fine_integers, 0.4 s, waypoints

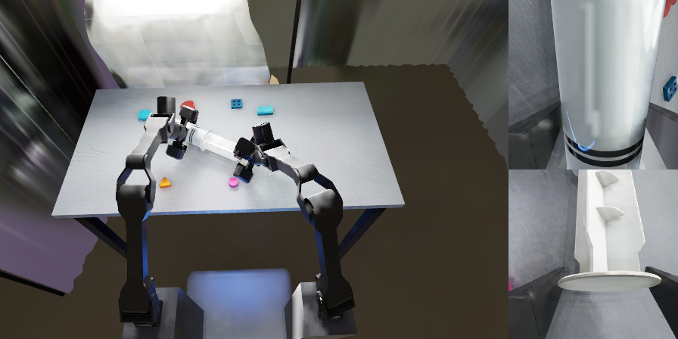R 502 -21 44, 51 48 -71, 83 -47 28, 68. L 606 173 47, 52 -29 -80, 70 -39 60, 63. Camera -112 -34 918, 54 -2 -84, -4 -100 0
50158,-2056,4353,-23355,-15352,-11278,6830,60561,17325,4718,22026,13016,4329,6326

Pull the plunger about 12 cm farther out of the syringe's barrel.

49791,-2743,3977,-23385,-15346,-11216,5997,60592,17389,4450,22020,12984,4376,5253
